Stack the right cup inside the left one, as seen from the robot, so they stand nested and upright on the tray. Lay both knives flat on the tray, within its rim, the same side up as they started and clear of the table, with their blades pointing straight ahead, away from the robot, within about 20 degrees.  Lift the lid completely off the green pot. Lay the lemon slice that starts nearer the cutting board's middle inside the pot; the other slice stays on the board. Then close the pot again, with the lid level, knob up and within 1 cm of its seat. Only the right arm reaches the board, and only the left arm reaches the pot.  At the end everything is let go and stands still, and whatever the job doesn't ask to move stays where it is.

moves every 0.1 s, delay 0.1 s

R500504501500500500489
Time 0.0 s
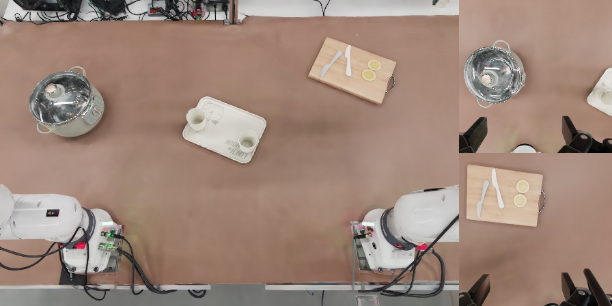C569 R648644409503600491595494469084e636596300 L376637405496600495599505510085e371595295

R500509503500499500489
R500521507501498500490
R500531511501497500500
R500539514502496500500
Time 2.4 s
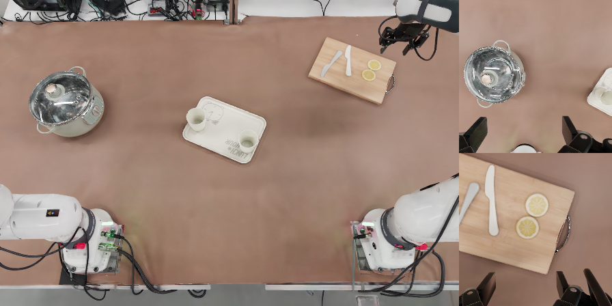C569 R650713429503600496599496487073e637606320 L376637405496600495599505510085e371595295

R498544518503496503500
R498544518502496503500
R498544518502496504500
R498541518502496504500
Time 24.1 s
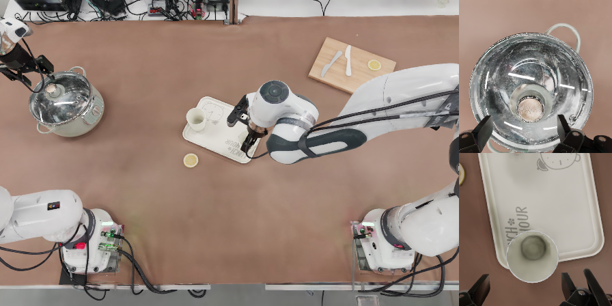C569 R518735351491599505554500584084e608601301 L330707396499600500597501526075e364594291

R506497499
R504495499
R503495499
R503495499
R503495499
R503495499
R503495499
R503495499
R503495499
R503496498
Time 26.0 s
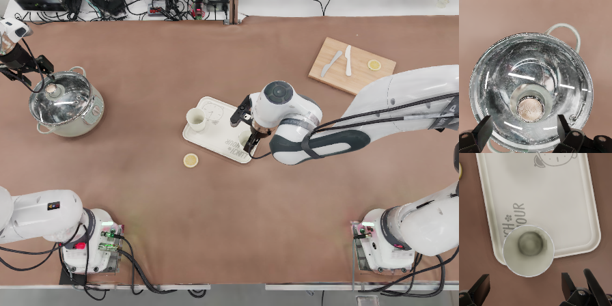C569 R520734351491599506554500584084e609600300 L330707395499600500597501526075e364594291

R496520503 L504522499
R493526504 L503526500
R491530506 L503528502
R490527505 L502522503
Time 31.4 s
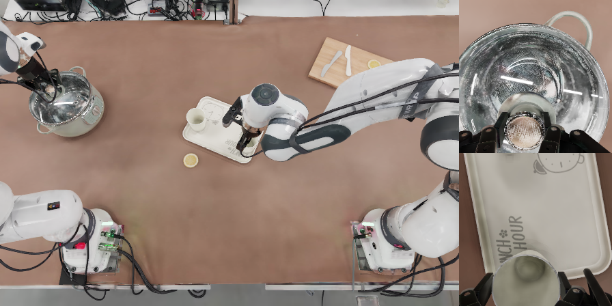C569 R514743355492599506554499584077e603607309 L331721395500600499597500526042e363596298

R481456508 L514454512501502500490
R472459512 L525456518502504501490
R464469515497499502490 L534467522502505501490
R458478517496499502490 L539478524502506501490
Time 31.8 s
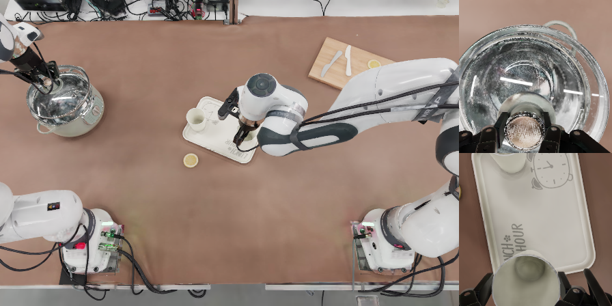C569 R511730357493599509554496584077e605604305 L334714399500600498597500523042e364596297

R454484517496499502490 L539485524502505501490
R450489517495498502490 L537489526502504501490
R446493518494498502490 L536492528501503501490
R445496520494498502490 L535493531501503501490
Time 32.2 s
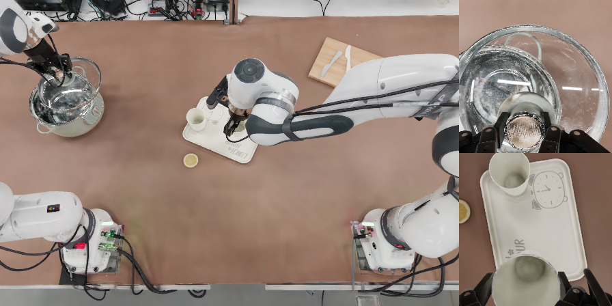C569 R502721362493599510554495584077e603605306 L346711405500600499599500515042e366596299

R444498522495498502490 L535493532501503501490
R444500523495498502490 L535493533501503501490
R444503525496498501490 L535492532501503501490
R444505527497498501490 L535492532501504501490
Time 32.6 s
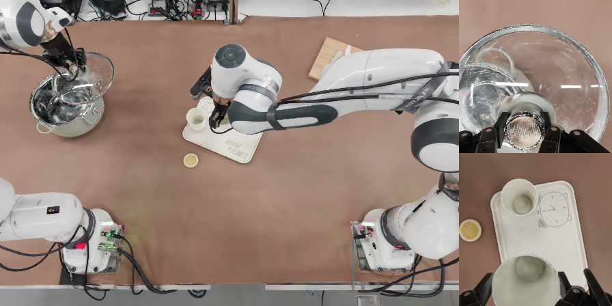C569 R490715366492599508555498584077e597611311 L357712412500600500600500508042e367598304

R444509528498497501490 L535491532501504501490
R443513529498497501490 L535491532501504501490
R444516529498497501490 L534491532501503501490
R443519530498497501490 L534491532501503502490
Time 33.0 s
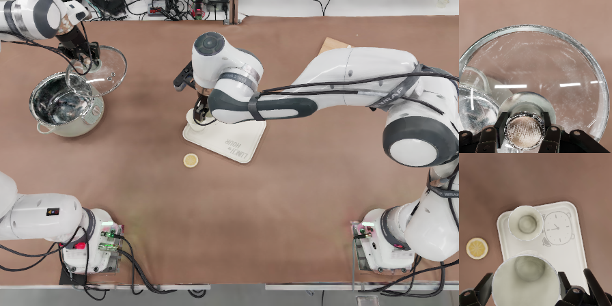C569 R478712371492599507554498584077e589620315 L368712420501600500600499502042e369600310

R451526527498497501490 L534492533501503502490
R458532523498497501490 L534492533501503502490
R470535518498497501490 L533494533501504502490
R479534513499497501490 L532495533501504503490
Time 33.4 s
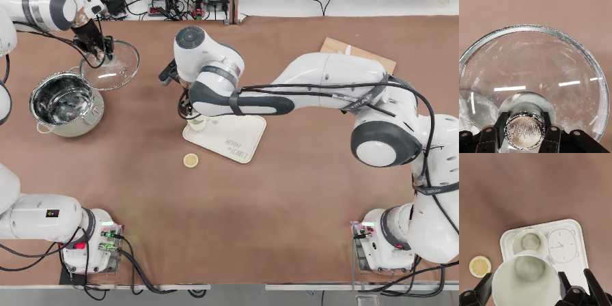C569 R467715376492599507555499584077e580632319 L380713427502600499600498496042e371604317

R486527510499497500490 L526505529501503503490
R490520508499496500490 L520514526501502504490
R492515507499496500490 L511524520502501504490
R493513506500496501490 L504531516502500504490
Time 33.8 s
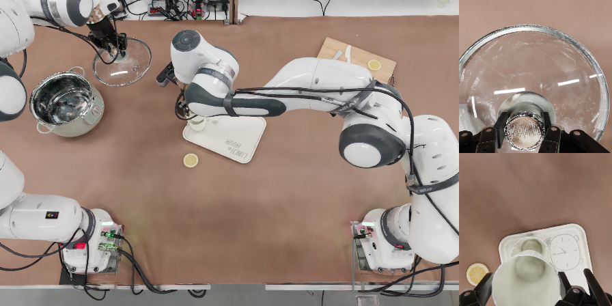C569 R465719378492599506555500583077e576638320 L389717433503600498600497491042e373609324

R493514505500496501490 L501533514503499504490
R493515505500496500490 L499533512503499504490
R493515505500496500490 L500532512503499504490
R493515505499496500490 L500532510504499504490
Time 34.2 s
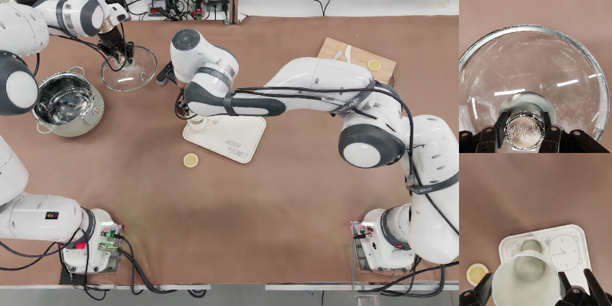C569 R465719378492599506555499584077e576638320 L390730435503600497599497490042e374614330

R493516505499496500490 L500531510504498503490
R494516505499497501490 L500528509504498503490
R493517505499497501490 L499520507503499503490
R493517505499497501490 L499514506503499504490
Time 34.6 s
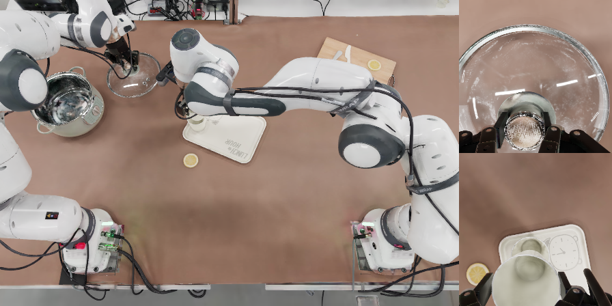C569 R465718378492599506555499584077e576638320 L391743436503600498599497490042e374619335

R493517505499497501490 L499509507503499504490
R493517505499497501490 L499505508504499504490
R493517505499497501490 L499502508504499503490
R493515504499497501490 L498501508504498503490
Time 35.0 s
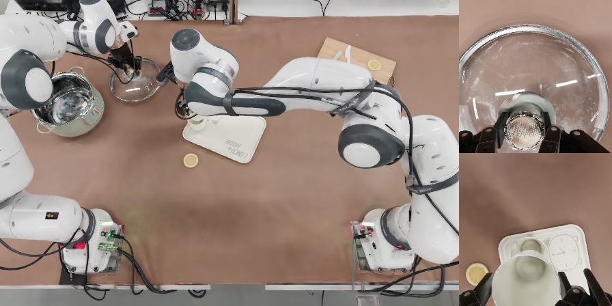C569 R465719378492600506554499584077e576638320 L391750436502600497599497489042e375622337

R492511504 L498500507503498503490
R493506502 L498500507503499503490
R494501501 L498498507503499503490
R496499500 L497500507503499503490
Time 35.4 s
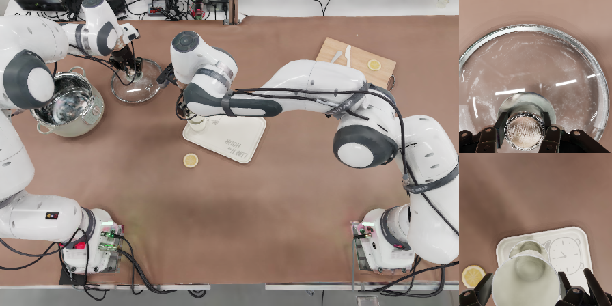C569 R464723379492600505553500585077e575642321 L391752436502600497599497490042e375623338

R497499500 L497503507503499503490
R498499499 L497503507503499503490
R498500499 L497503507503499503490
R498500499 L497503507503499503490
R498500499 L497503507503499503490
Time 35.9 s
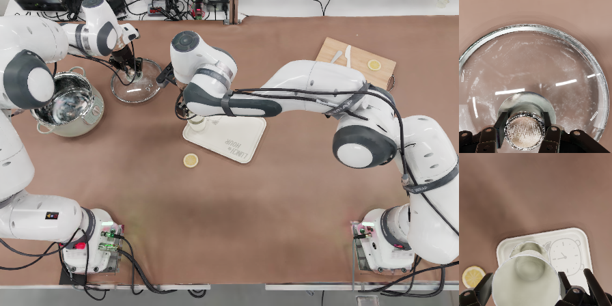C569 R463723379492600505553500585077e575642321 L391752436502600498599498490042e375623338

R498500499 L498501506503499503490
R498500499 L497501506503499502490
R498500500 L498499505
L498499504
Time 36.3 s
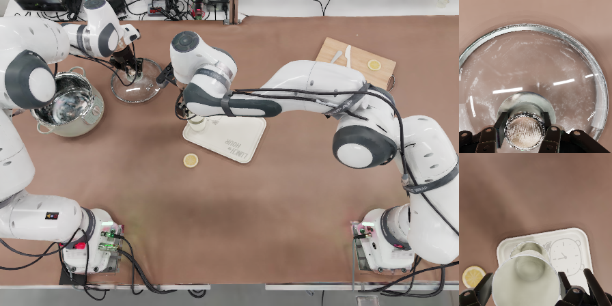C569 R463723379492600505553500585077e575642321 L391753437501600499600499490042e375623338

L498499504
L498499504
L498499504
L498499504
L498499504
L498499504
L498499504
L498499504
L498499504
L498499504
R500504499 L498499504
R499508499 L498499504
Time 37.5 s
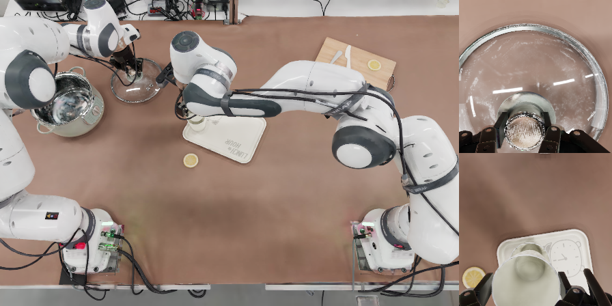C569 R463723379491599505552500585077e574642321 L391753437501600499600499490042e375623338

R499516500 L498499504
R499522500 L498499504
R500529500 L498499504
R501533500 L498499504
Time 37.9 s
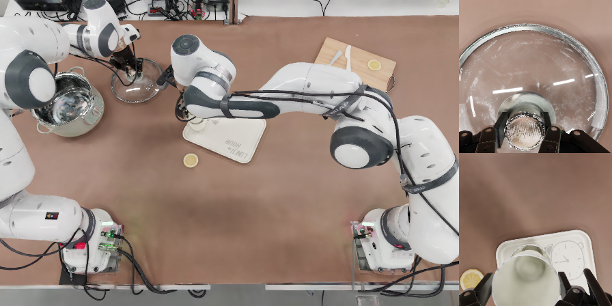C569 R462727379491599505552501585077e574644321 L391753437501600499600499490042e375623338

R502535499 L498499504
R503535499 L498499504
R503529499 L498499504
R504523499 L498499504
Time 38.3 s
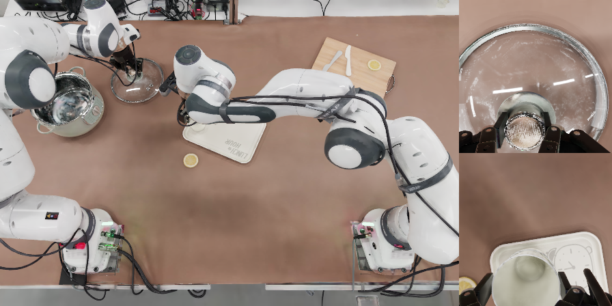C569 R462737380490599504553502585077e573648322 L391753437501600499600499490042e375623338

R504516499 L498499504
R504511499 L498499504
R504508499 L498499504
R504508499 L498499504
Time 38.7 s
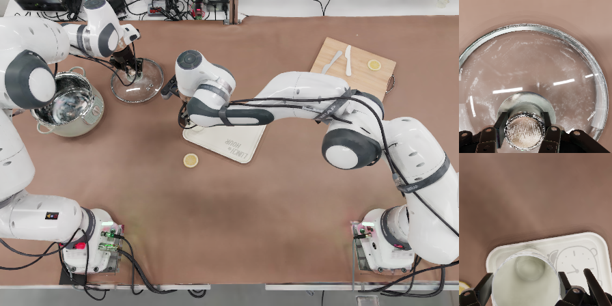C569 R462741380490599504553502585077e572650322 L391753437501600499600499490042e375623338

R504508499 L498499504
R504508499 L498499504
R504508499501500499514 L498499504502500502533
R504508499501500499508 L498499504502500502533
R504508499501500499508 L498499504502500502533
R504507499 L498499503502499501526
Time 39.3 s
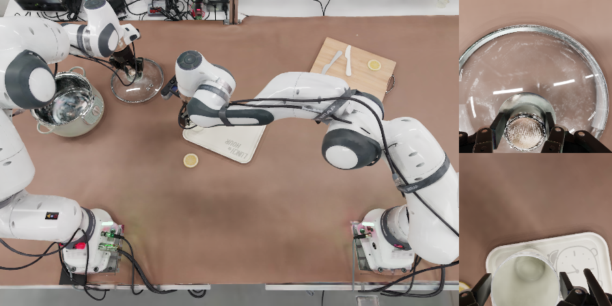C569 R462742379490599504553502585082e572650322 L391753437501600499600499490054e375623338

R504502500 L498499501501499501514
R503497501 L498498500
R503494502 L498499499
R503493502 L498499499
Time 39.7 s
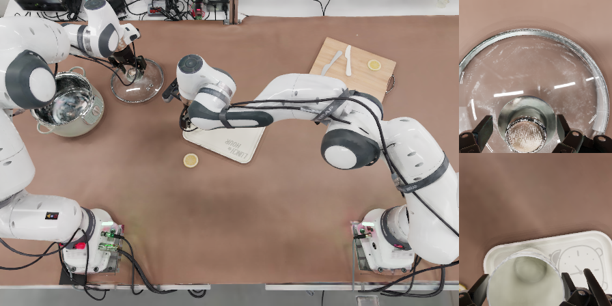C569 R462745379490599504552502585084e572651323 L391753438500600501600500490074e375624339

R503493502 L498499499
R503493502 L498498499
R503493502 L498498499
R503493502 L499498499
R503493501 L499498499
R502493501 L499498499
R502494500 L499498499
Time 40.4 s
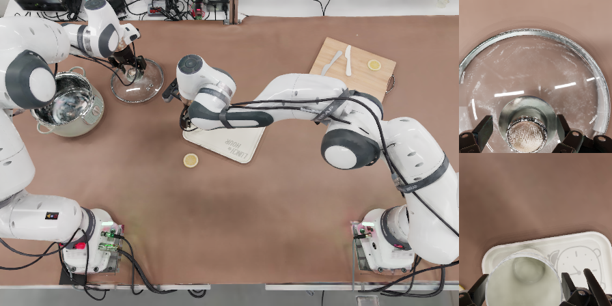C569 R462745379491599505552501585084e572651323 L391753438500600501600500491074e375624339

R502488499 L499492499
R502482499 L499486499
R504465500 L501470496
R506451499500500499500 L503456492499501500500
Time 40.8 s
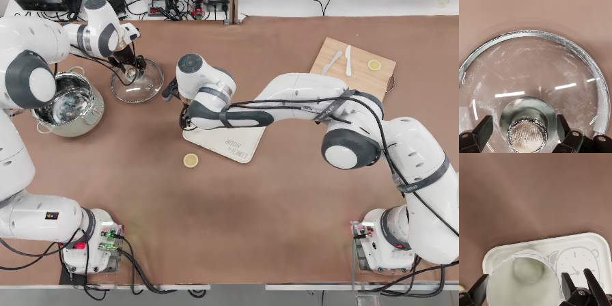C569 R462743380490599505552501586084e572650322 L391752439500600501600500491074e375623338

R518450503499497498500 L510455479499503500500
R529455507498494497500 L517461468498505500500
R540472511497491497460 L523475457498507500500
R547487513497489497460 L525487450498508500500
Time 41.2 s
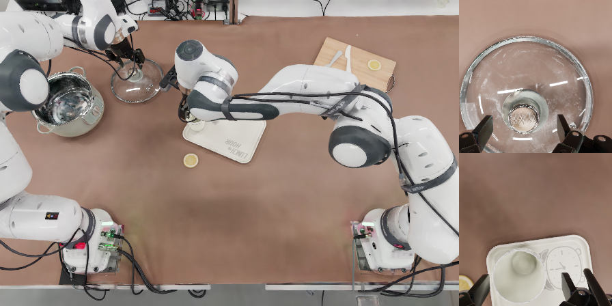C569 R464730383490599508550499587084e575644322 L393742437500600502599500489074e375618334

R550497512496489497461 L525494447498508500500
R549501511497488498476 L525497449499508500500
R546500510497488499490 L524497450500508500500
R545499509497488500500 L523496451500508500500
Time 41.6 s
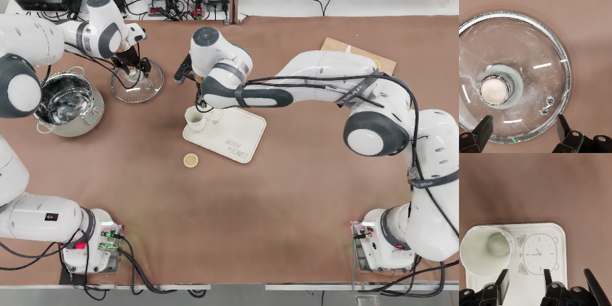C569 R477729391492600506541498591044e582637326 L402741425500600500598500482074e377612328

R544498508497488500500 L522495451500508501500
R544497508497488500500 L522495451500508501500
R544497508497488500500 L522495451501508500500
R543497509497488500500 L522495452501508500500
